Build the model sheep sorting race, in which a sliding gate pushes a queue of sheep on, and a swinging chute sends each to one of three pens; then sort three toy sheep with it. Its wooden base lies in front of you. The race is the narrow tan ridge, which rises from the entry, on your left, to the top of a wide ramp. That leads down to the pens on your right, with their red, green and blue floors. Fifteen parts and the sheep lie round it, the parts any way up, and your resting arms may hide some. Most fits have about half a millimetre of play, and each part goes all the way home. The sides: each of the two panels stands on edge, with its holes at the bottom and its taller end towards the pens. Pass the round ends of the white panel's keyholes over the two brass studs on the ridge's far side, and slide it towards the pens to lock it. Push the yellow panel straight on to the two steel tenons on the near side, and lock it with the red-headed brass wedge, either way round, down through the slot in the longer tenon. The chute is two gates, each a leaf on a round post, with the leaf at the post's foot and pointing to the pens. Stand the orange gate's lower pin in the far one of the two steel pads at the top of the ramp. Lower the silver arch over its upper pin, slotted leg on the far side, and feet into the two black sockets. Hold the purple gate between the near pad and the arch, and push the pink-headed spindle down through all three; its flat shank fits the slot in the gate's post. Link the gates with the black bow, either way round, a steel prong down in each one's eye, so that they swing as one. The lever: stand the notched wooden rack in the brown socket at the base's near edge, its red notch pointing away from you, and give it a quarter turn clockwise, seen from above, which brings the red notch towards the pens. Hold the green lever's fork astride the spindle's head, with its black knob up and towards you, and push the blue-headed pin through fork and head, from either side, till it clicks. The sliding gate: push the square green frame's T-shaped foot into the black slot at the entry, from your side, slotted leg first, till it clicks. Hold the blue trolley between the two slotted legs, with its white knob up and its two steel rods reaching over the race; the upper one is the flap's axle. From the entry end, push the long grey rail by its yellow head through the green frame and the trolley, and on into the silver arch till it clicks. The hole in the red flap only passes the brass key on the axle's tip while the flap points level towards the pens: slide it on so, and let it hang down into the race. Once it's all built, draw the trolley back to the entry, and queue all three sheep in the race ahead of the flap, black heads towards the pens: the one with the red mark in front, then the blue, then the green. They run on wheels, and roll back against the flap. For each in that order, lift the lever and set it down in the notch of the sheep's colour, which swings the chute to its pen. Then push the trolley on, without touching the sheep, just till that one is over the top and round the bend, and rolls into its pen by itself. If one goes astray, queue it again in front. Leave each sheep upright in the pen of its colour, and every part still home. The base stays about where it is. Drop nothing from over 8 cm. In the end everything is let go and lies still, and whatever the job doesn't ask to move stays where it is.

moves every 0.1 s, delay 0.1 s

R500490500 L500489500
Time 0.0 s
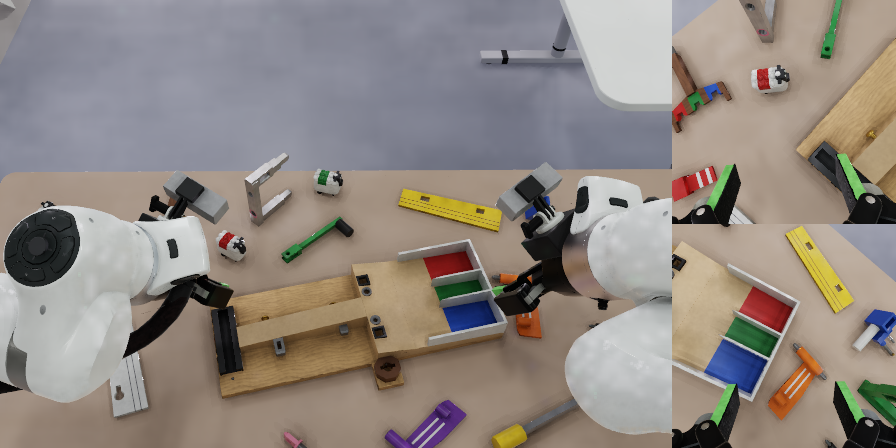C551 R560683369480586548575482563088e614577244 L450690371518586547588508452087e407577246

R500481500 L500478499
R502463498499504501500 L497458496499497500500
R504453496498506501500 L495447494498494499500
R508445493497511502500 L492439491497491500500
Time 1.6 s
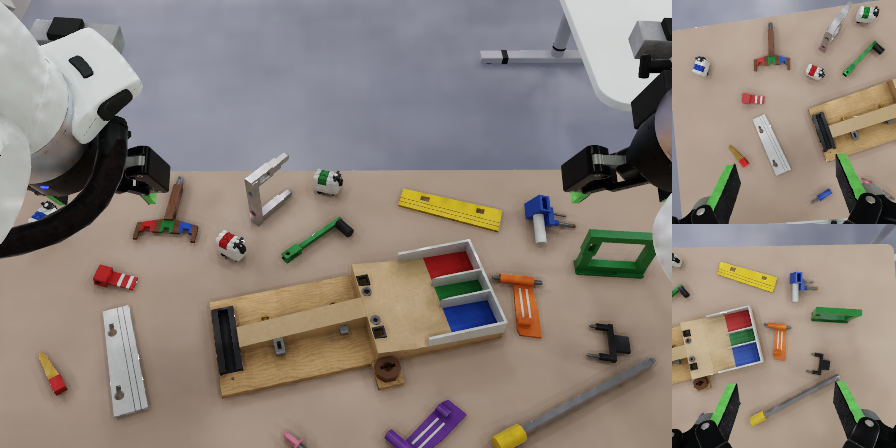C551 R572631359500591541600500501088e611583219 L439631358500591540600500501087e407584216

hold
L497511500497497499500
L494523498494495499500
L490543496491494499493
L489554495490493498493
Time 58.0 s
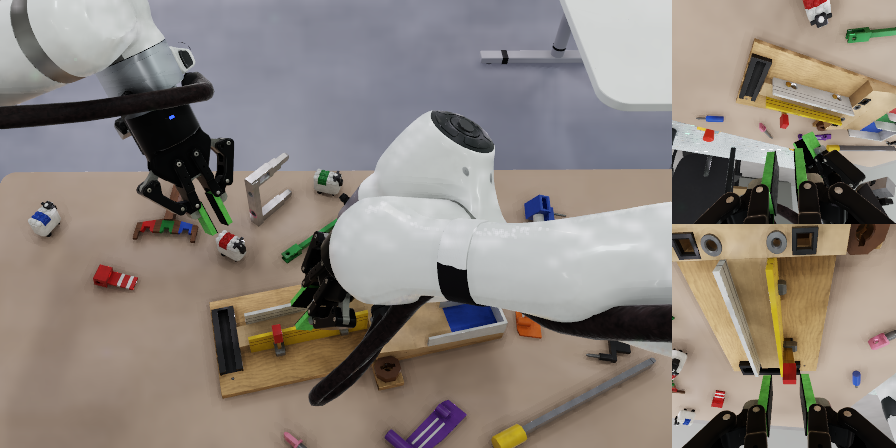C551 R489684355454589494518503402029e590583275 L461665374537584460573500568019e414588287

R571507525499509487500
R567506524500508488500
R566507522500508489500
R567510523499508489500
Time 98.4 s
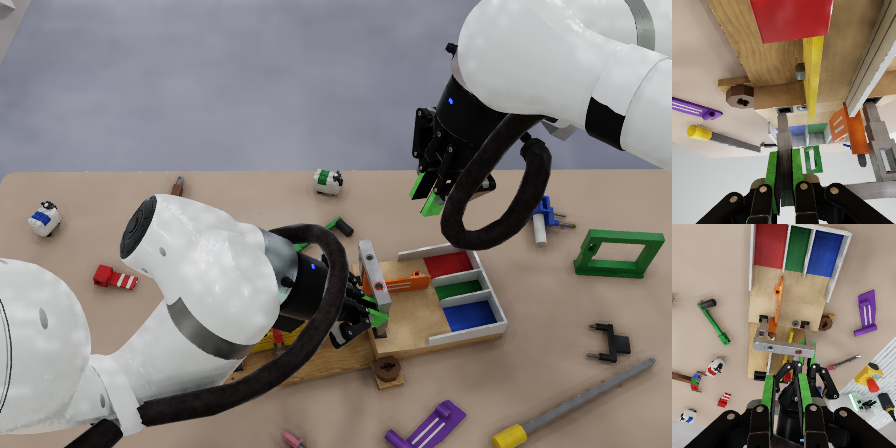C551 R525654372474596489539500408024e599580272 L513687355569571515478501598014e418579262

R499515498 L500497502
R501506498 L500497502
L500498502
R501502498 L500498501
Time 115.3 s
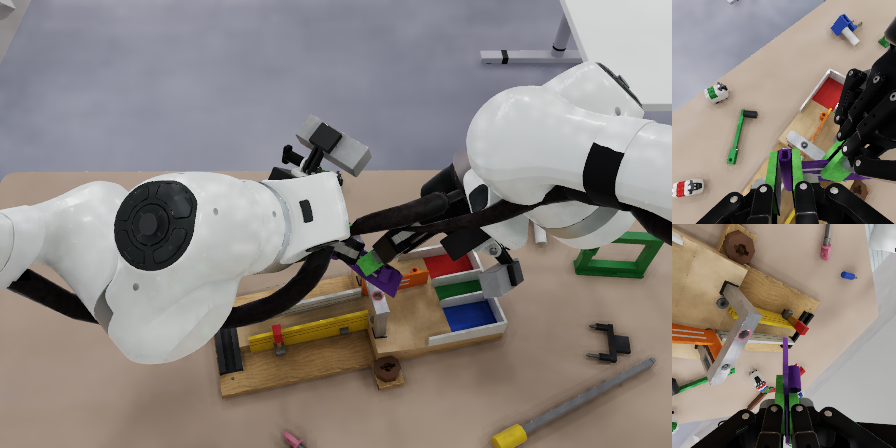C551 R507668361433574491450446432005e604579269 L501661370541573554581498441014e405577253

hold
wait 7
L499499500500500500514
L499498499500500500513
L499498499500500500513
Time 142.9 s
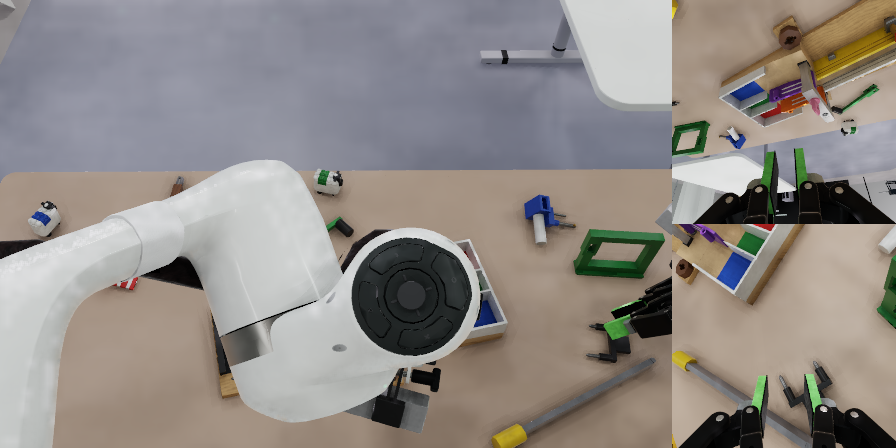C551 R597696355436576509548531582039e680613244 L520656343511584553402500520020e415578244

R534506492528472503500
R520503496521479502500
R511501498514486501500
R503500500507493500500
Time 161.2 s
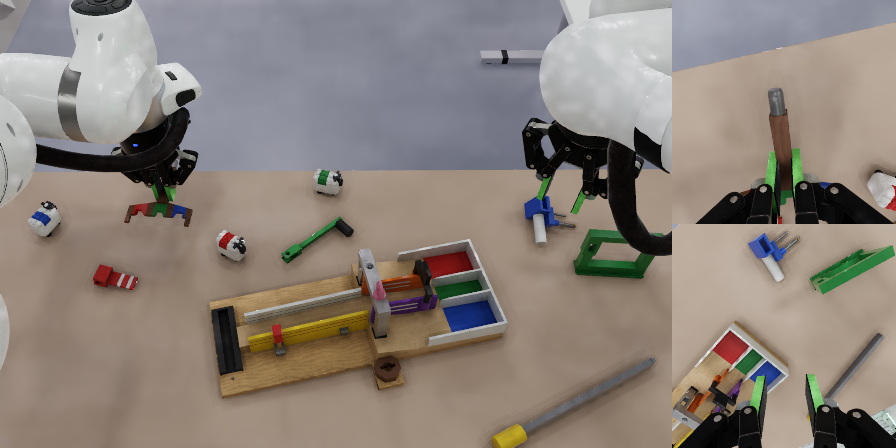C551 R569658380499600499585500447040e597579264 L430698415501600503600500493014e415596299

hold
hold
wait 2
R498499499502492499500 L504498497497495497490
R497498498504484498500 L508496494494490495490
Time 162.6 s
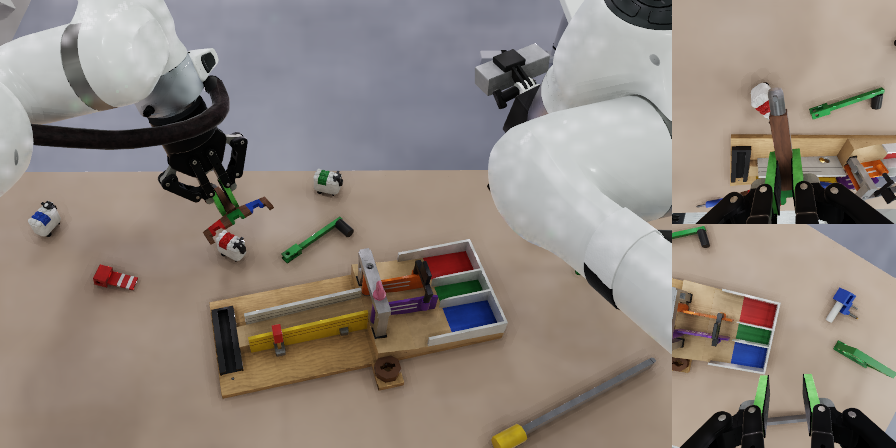C551 R552649371500595531579481558035e588582236 L465678391535591478578484560014e416591291

R474489484513459492495e521501472 L546473467488478491490
R474489484513459491500 L546473466488478491490
R474490485514460490495 L547473466488477491490
R472489485514461490500 L547474467488477490490
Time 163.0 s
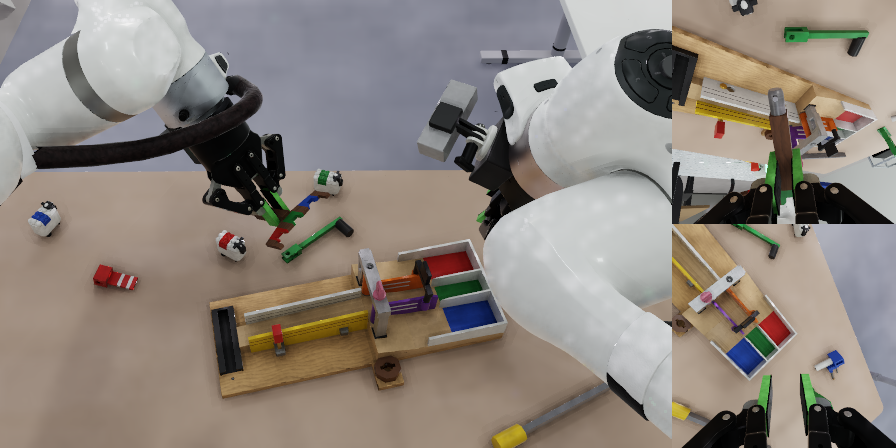C551 R542644365491589545534460585030e594582226 L482668379551583476556489582014e416586282

R472490486515461490495 L545475469488476490490
R472491486515461489500 L542477471487475490490
R472492487517461489500 L527485480490480492490
R472492488518462489500 L514493490493486494490
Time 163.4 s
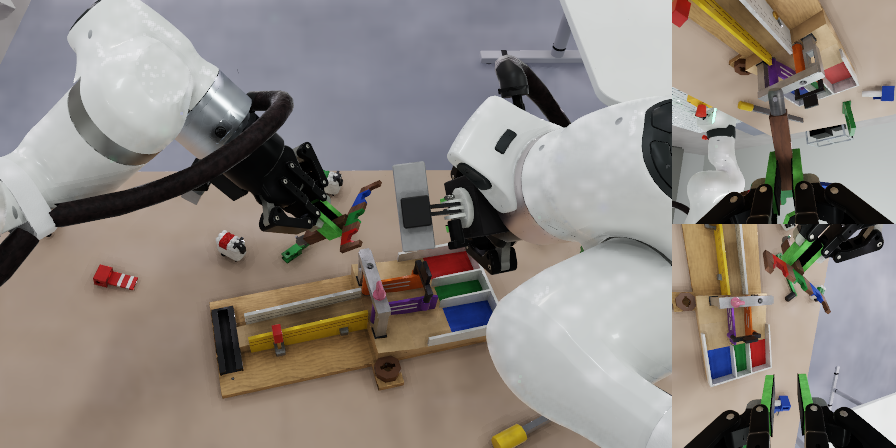C551 R527639358473579556468439572025e605582222 L502656365571569484521502598014e415581269

R473496492519462490500 L502499499497493497490
R473499494519462490500e530490526
R476507503516469492500
R479513509513476494500
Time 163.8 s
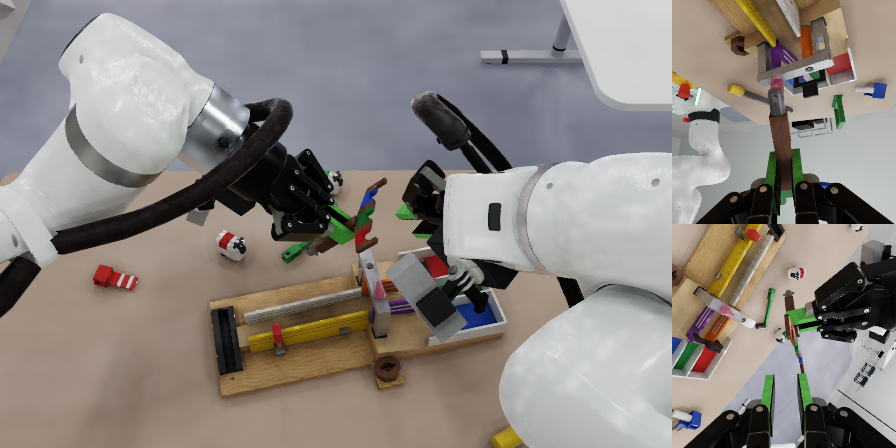C551 R516637356454569557430433525025e613580228 L502656365573567486515504599014e415580266

R485514512507488497500
R490512509501497500500
R495505503
R498502501
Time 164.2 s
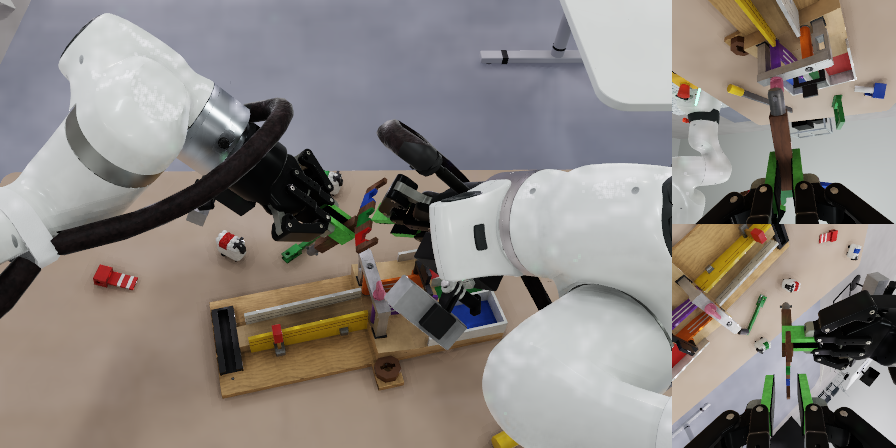C551 R512642359450567556426434514025e614577237 L502656365573567487515504599014e415580266

hold
hold
hold
hold
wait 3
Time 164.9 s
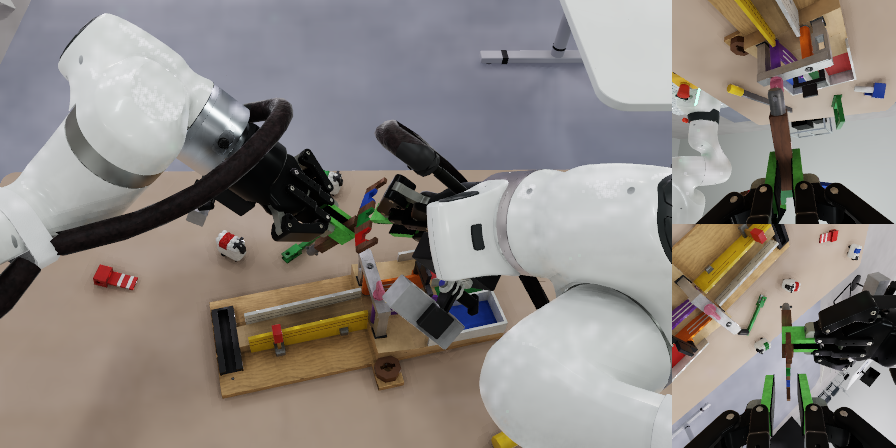C551 R512642360451567556426434514025e613577238 L502656365573567487515504599014e415580266

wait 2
R495504504
R491508508
R489510511
R492508510501501500500
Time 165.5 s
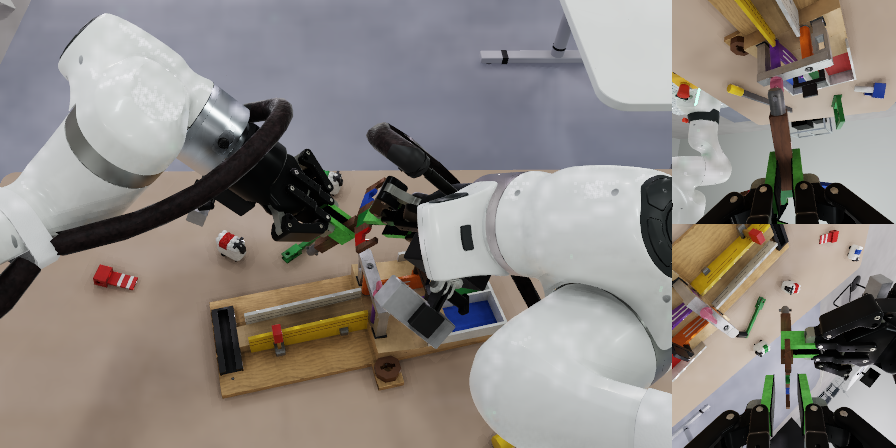C551 R509645362450567555426434514025e612577241 L502656365573567487515504599014e415580266

R494506507
R495505505
R497503505
R497503505
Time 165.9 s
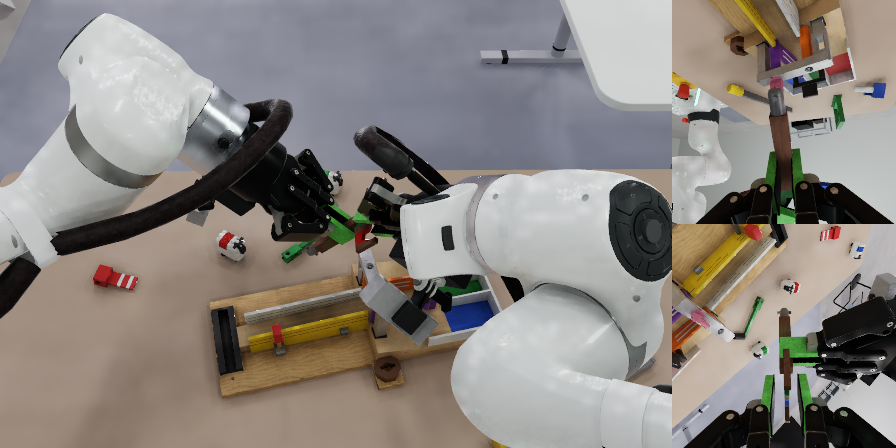C551 R507648365451566556427434514025e608577245 L502656365573567487515504599014e415580266

R496504504
R496505505
R497503505
R498501503500500500475
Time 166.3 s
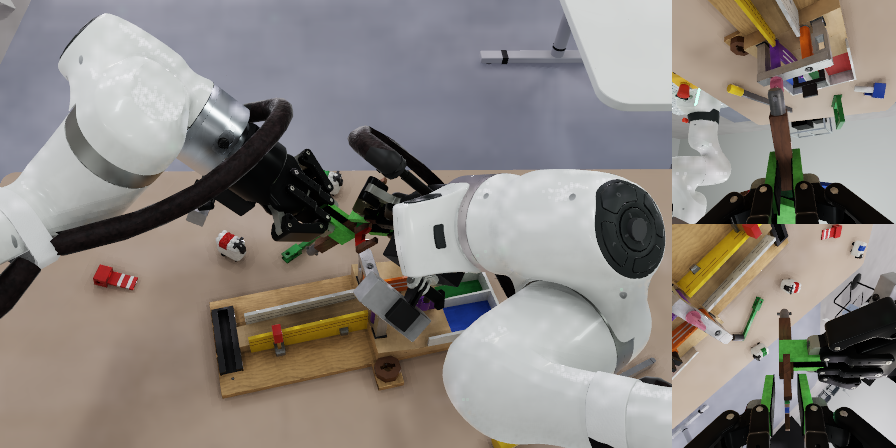C551 R506650366451566556427434514025e607577248 L502656365573567487515504599014e415580266

R499499501500500500475
R500499500500500500478
R500500500500500500488
R500499500500500500494
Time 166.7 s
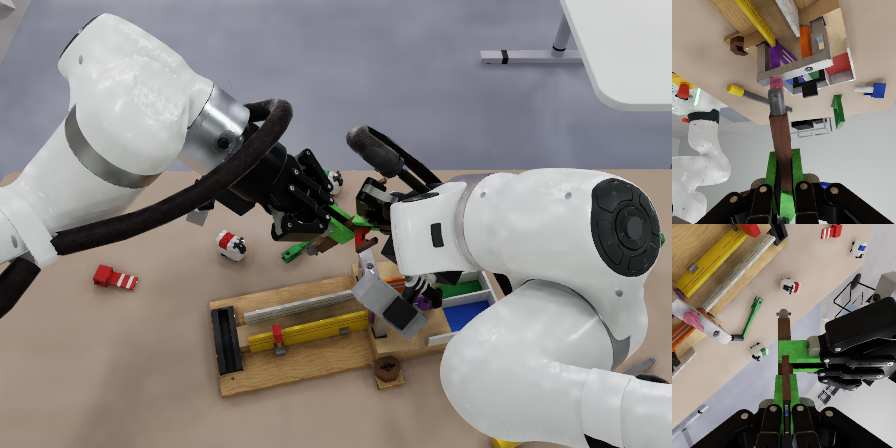C551 R506650366451566556427434514006e607577248 L502656365573567487515504599014e415580266

R500499500500500500494
R500499500500500500494
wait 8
L500500500500500500514
L499499500500500500512
L499499500500500500512
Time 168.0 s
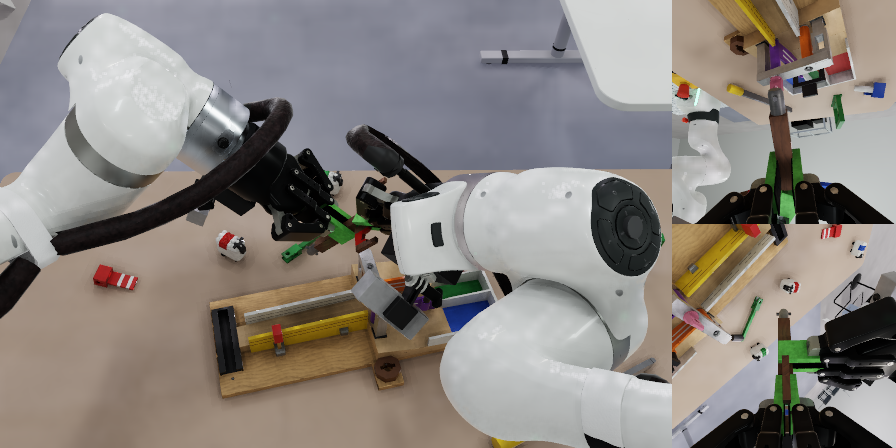C551 R506649366451566556427433514006e607577248 L502656365573567487515504599022e415580266

R501502500 L498498500
R501502500 L491492502
L485487503
L481483503
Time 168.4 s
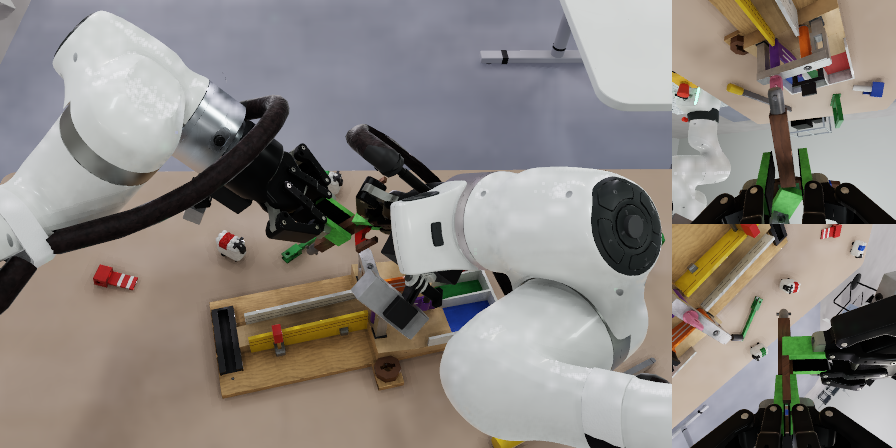C551 R506649366451566556427434514006e607577248 L501654366573567487514503599027e414579265

L482483503
R501501500495504502494 L480485502
R501502499489507504494 L477487501
R501502497482512505494 L462485497506507503500
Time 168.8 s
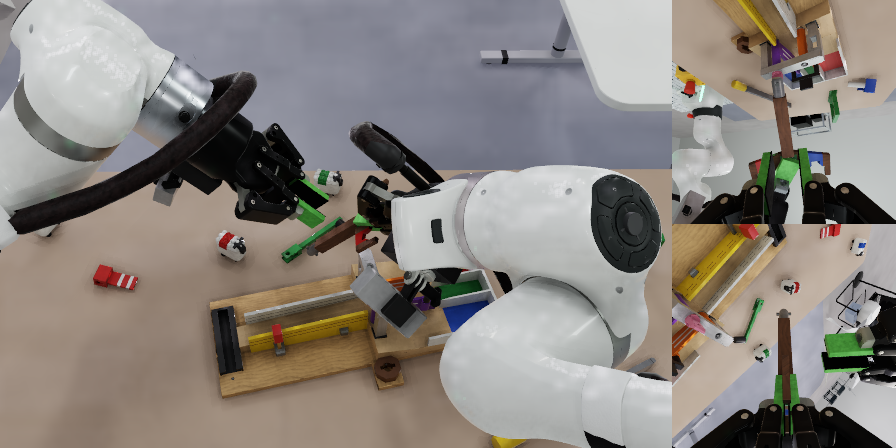C551 R506650366451568555429433520006e607577248 L493648367574567487514503599027e412579263

R501502495477516507494 L450481494512515505500
R502504493475519506494 L448479489518524507500
R502505491474520506494 L456483486523531508500
R503507491474521504494 L470489485524533509500
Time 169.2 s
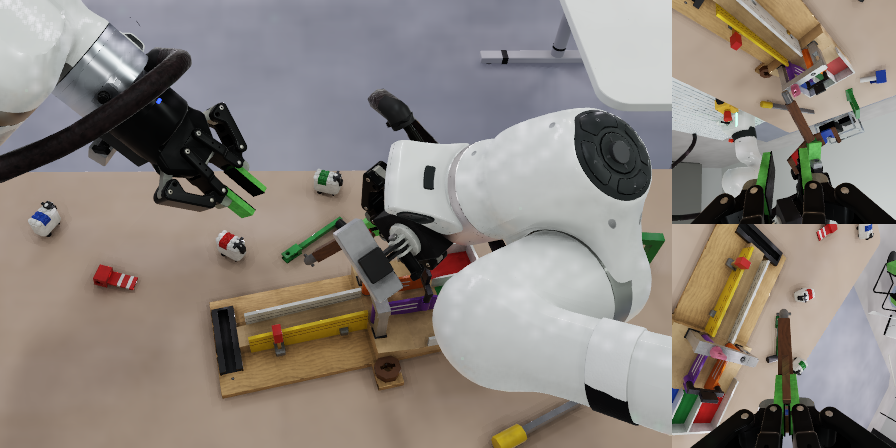C551 R507652363457582539449443564006e606577248 L472640363562577483547480586027e409578257

R503507492475522503494 L474491484523534508500
R503507492476523501494 L480493484522535507500
R503507491476523500494 L483495485521535507500
R504508491477524498494 L487496484520536507500
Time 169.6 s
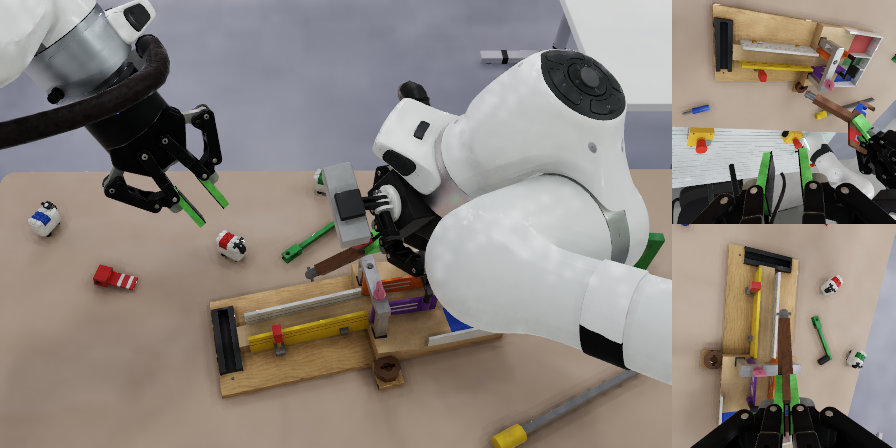C551 R509655358464591520478471593006e604577252 L463637356544588484585465540027e408577250

R504508493477525496494 L490497483519536507500
R503509491478525494494 L493498483518537506500
R504508491479525493494 L495499483518537506500
R505508492481526491494 L497501484517537507500
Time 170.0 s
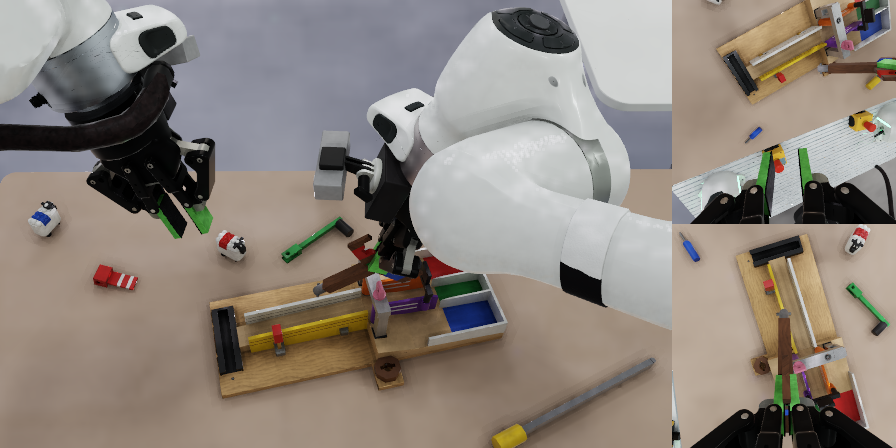C551 R511659355473596502510500600006e601578259 L461635350530595488594468485027e407577243

R505508491481526490494 L498502484517538507500
R504509492482526488494 L501502485515538507500
R505509492483526487494 L502503485515538507500
R504509492484526485494 L504503485514538508500
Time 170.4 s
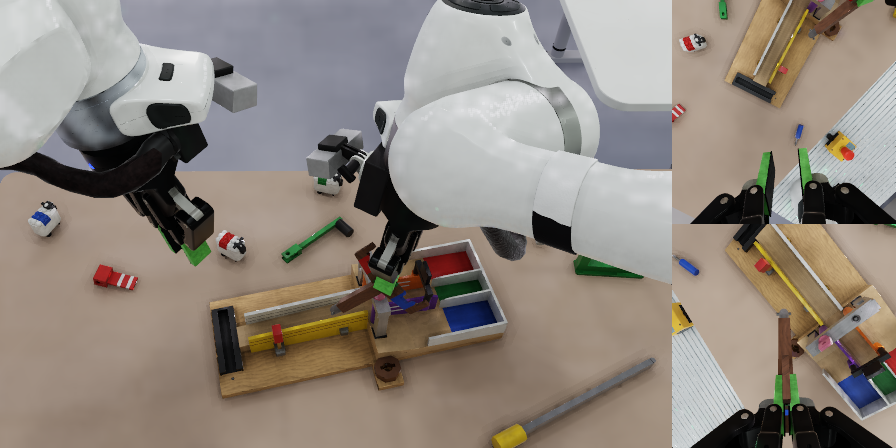C551 R513664350486597481554524581006e598580271 L462636342515599499565490424027e402579233

R504509491485525484494 L505504484514538508500
R504510493486525481494 L507505484513539509500
R504511494487525480494 L508506485512539509500
R503511495489524479494 L510507486512538509500
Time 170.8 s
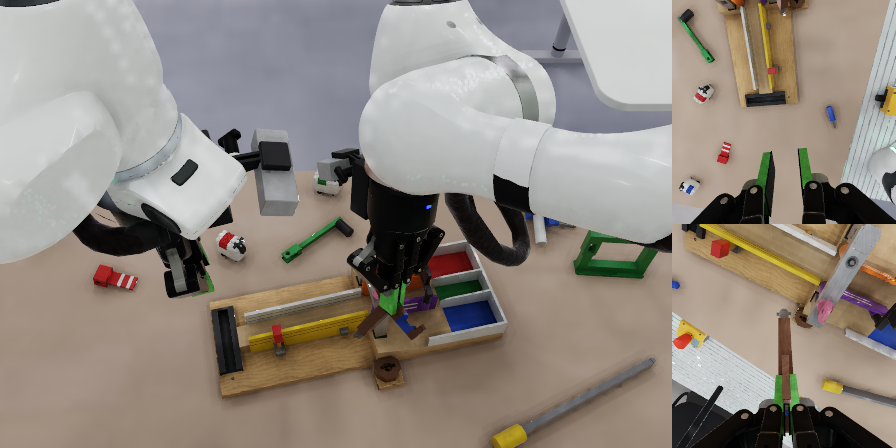C551 R515668345500593462585520549006e594585283 L465638335505599513510512401027e396581225

R503511495490524478494 L511507487512538509500
R502513497493517483494 L514510485512539511500
R501516501496510489494 L516510485511539512500
R502515502499505494494 L519511487511538512500
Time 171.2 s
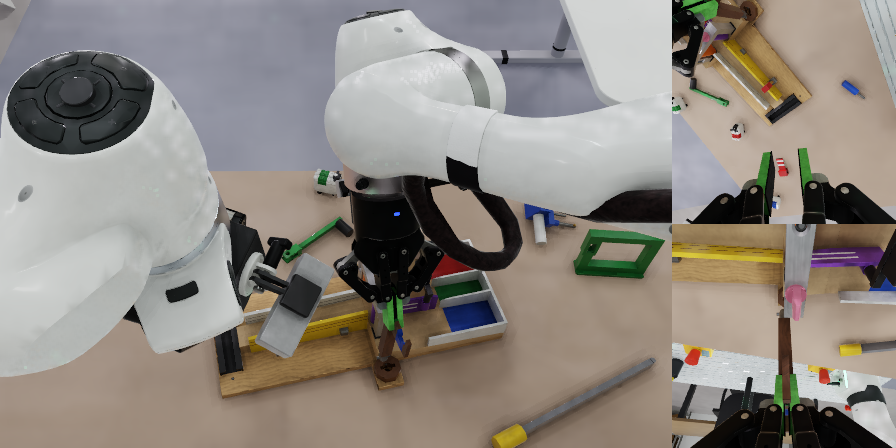C551 R516674344510586451597502523006e590591292 L472642328501596527450524417027e388584221

R501511501 L520512487511538511500
R500505501 L523515487511538512500
R501503501 L525517487511537513500
R501502501 L531520489512537514500
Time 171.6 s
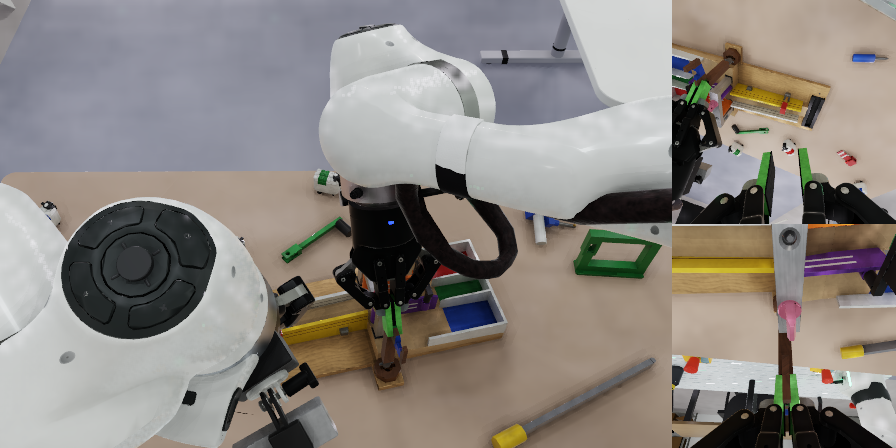C551 R516677344511586450597500522006e589593294 L480647323503592539413522457027e383585222

R501501501 L536523490512537514500
R501501501 L543530492511534513500
R501501501 L548533494511531513500
R501501501 L542529498506517507500
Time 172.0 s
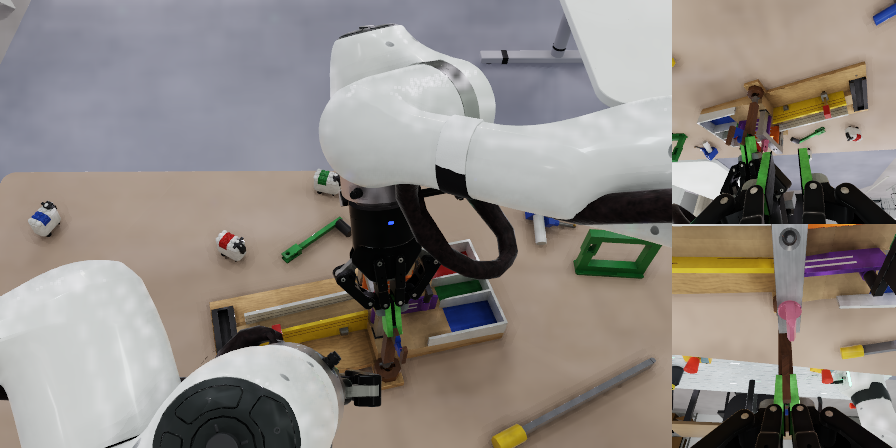C551 R516677344511586450597500522006e589593294 L499660317510584553402501517027e387583228

R501501501 L534523501501503501500
L516507504
L506501502
L499497501
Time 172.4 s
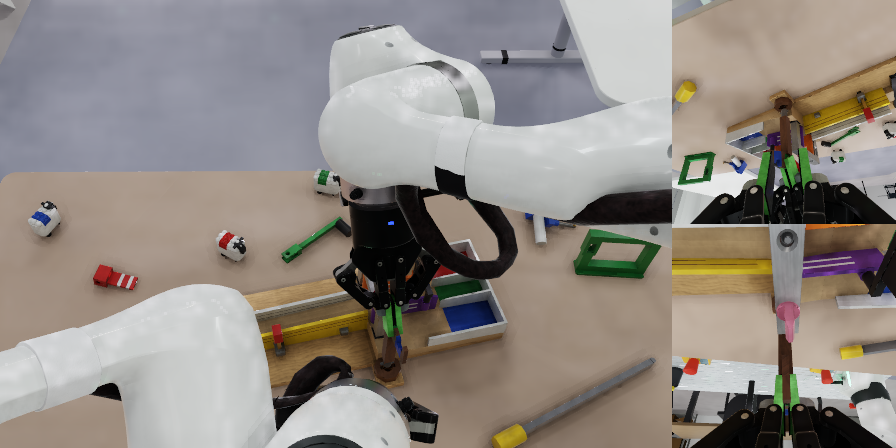C551 R516677344512586451597500522006e588593294 L508666317511584553402500520027e396579234

L499498501
hold
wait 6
R500502500
R501504499
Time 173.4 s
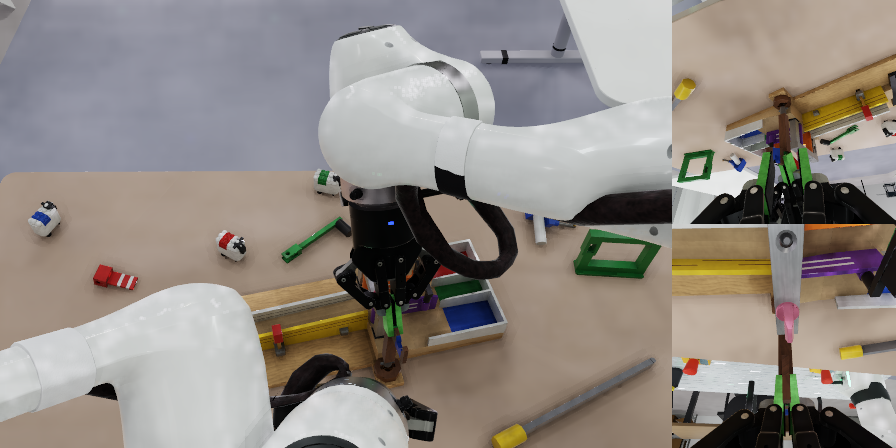C551 R516677344512586451598500522006e588593294 L508666317511584553402500520027e395579234

R501506499
R501505500
R500503500
R500503500
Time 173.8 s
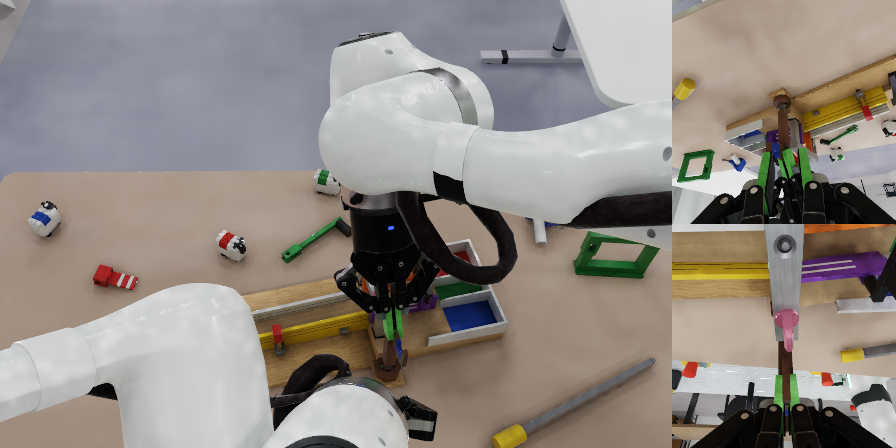C551 R516679344512586451598499522006e588593294 L508666317511584553402500520027e395579234

R500504500
R500505500
R500505500
R500504500
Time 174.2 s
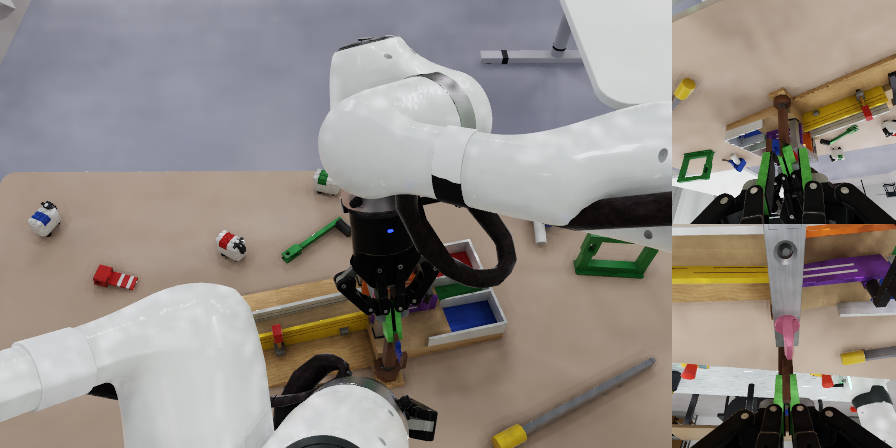C551 R516681344512586451598499522006e588593294 L508666317511584553402500520027e395579234

R500503500
R500503500
R500503500
R500503500
R500502500
hold
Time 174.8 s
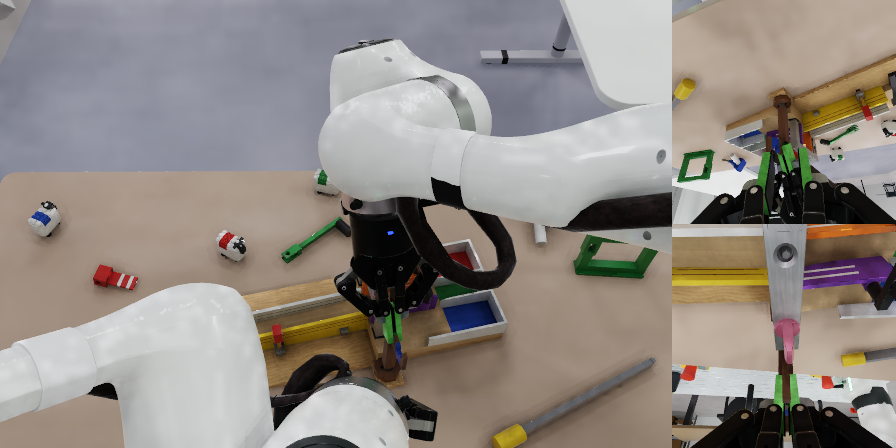C551 R516682344512586451598499522006e588593294 L508666317511584553402500520027e395579234

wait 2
R500502500
R500505500
R500507500
R500507500
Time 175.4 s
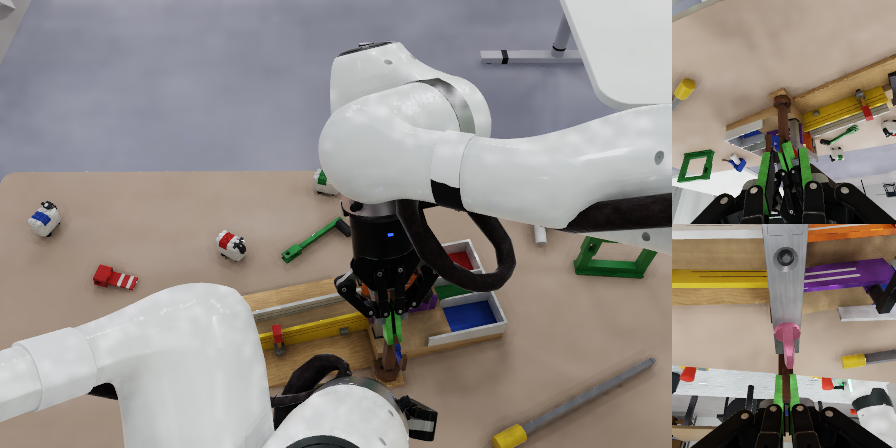C551 R516683344512586451598500522006e588593294 L508666317511584553402500520027e395579234

R500504500
hold
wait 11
R500502500501510500494
R500502500501519500494
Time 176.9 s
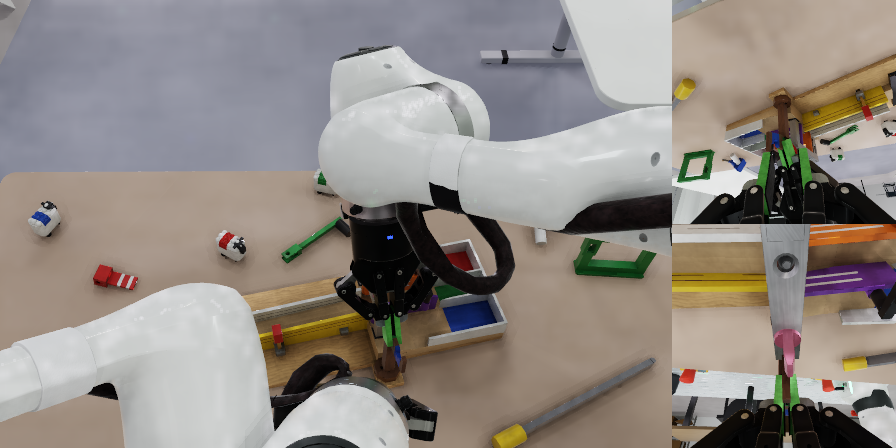C551 R516683344511586450598499520006e589593294 L508666317511584553402500520027e395579234

R501502500501524501494
R501501501501524500494
R500501500501524500494
R500501500501524500494
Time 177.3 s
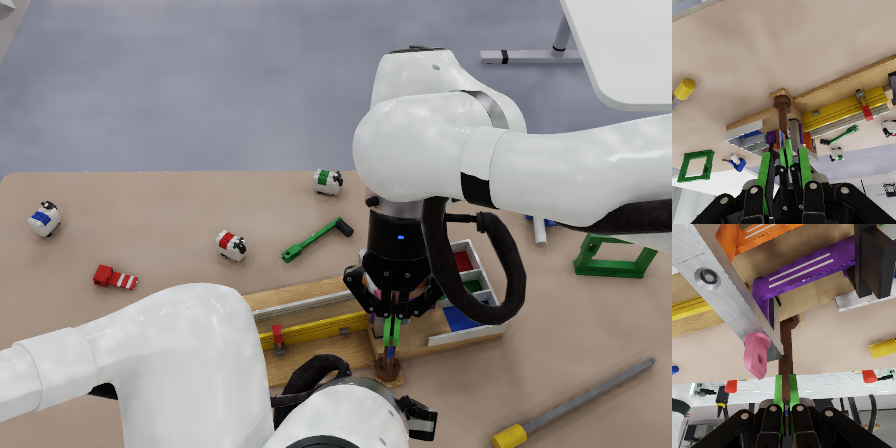C551 R515683344492587450598499481006e593588288 L508666317511584553402500520027e395579234

R501501501501525501494
R501501501501525500494
R501501500501524500494
R500501500502524500494
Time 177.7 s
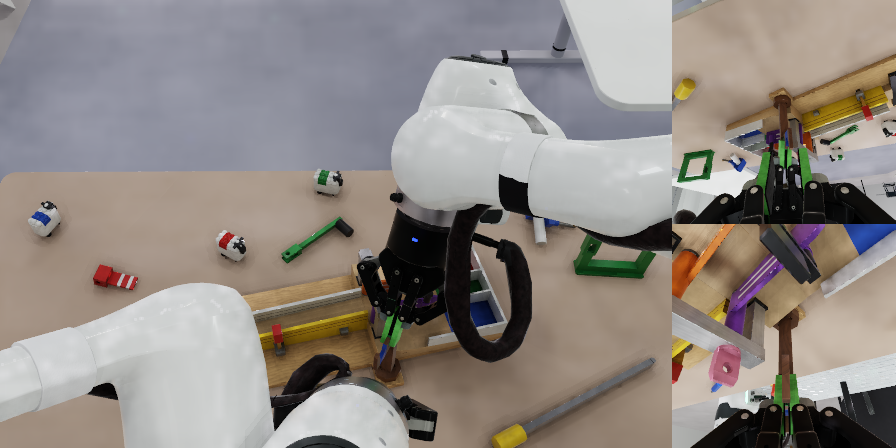C551 R515684344475587457585499447006e597583280 L508666317511584553402500520027e395579234

R501501500501525500494
R501501500501525500494
R501501501501524500494
R501501500501524500494
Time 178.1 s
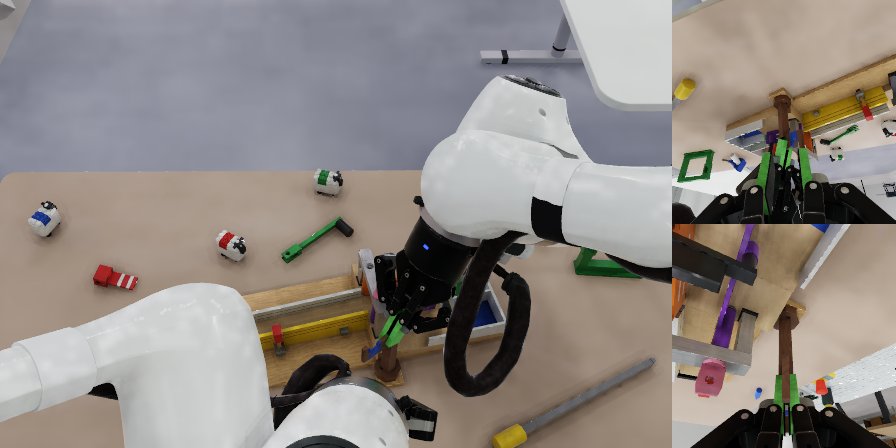C551 R515684344461587470560499420006e600580271 L508666317511584553402500520027e395579234

R501501500501524500494
R501501500501524500494
R501501500501522499494
R501501500501519499494
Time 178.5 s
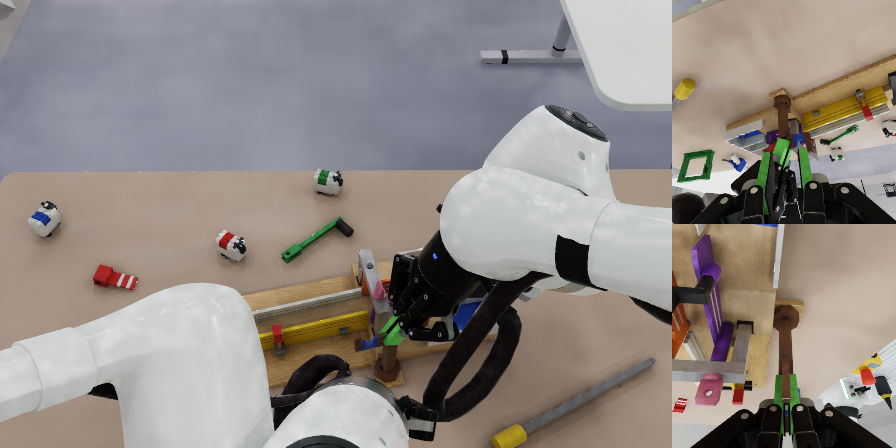C551 R515684344453587485529499404006e602578262 L508666317511584553402500520027e395579234

R501501500501510500494
hold
hold
hold
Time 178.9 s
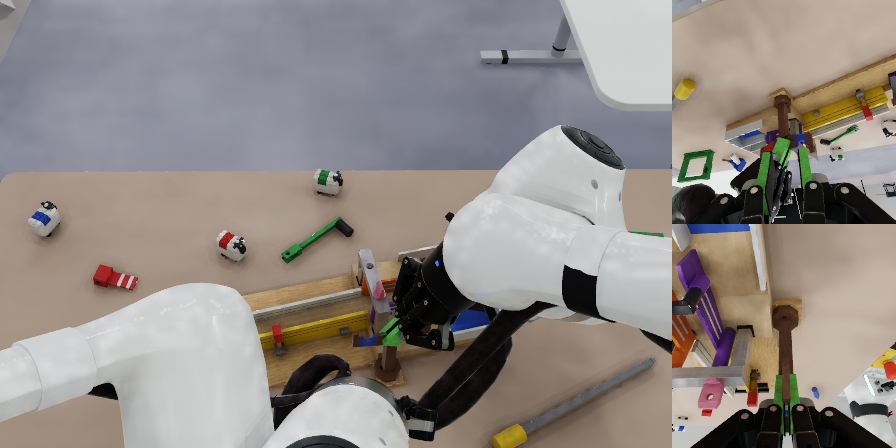C551 R515684344452587490520500402006e603577259 L508666317511584553402500520027e395579234

hold
R501500501499500500514
R502499501500500499513
R502498500500500499513
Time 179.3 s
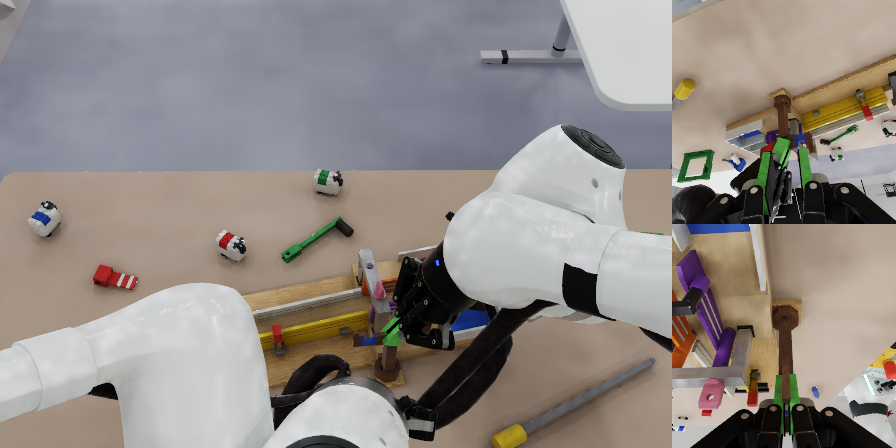C551 R515684345453587490520500402014e603577259 L508666317511584553402500520027e395579234

R499496498
R501490498 L498500501499492496500
R505485500 L496500502497483493500
R510474503503494499500 L491499504494472489500
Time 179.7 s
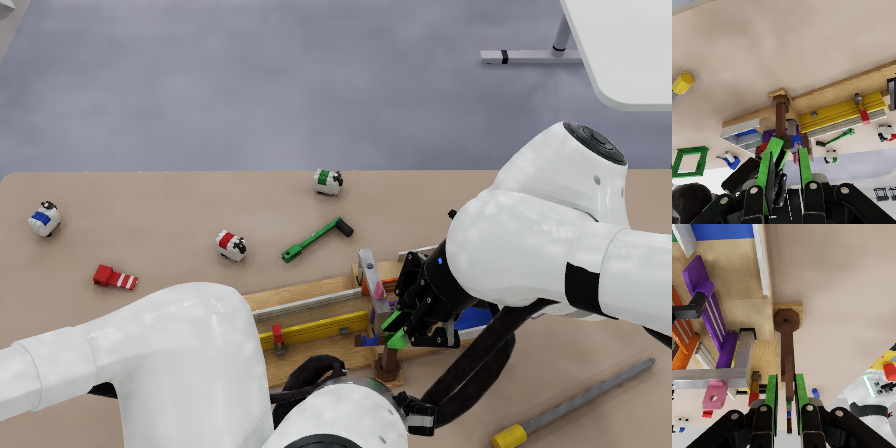C551 R516683345453588490521500402019e603577258 L507666318510584553401504511027e396579234

R513468506507488498500 L488498506493465485500
R506473520515476495500 L483497510494462484500
R500482531521466493500 L479498511494460484500
R491494542522464492504 L476496511494459485500
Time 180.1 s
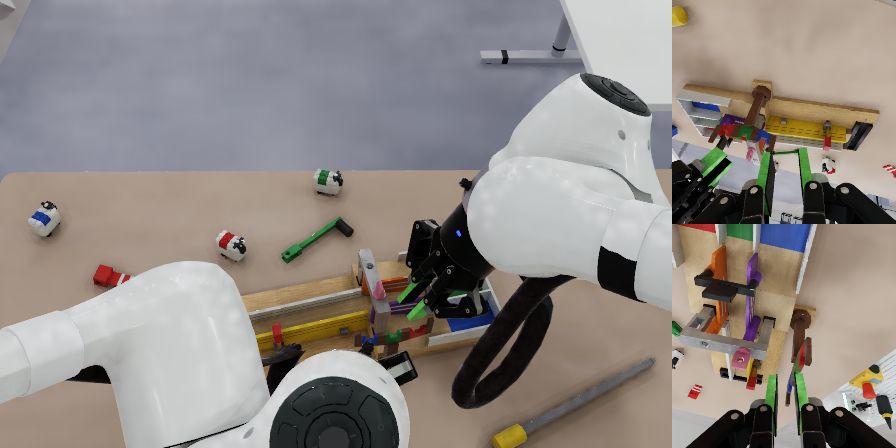C551 R520672351460591494547515413019e604577256 L501665321502588547413525458027e398579232

R489497545522465492500 L476495511495459485500
R487501545522465492509 L475496512496459485500
R485504545522464492505 L474496513496459485500
R485509547522464493508 L473496513496459486500
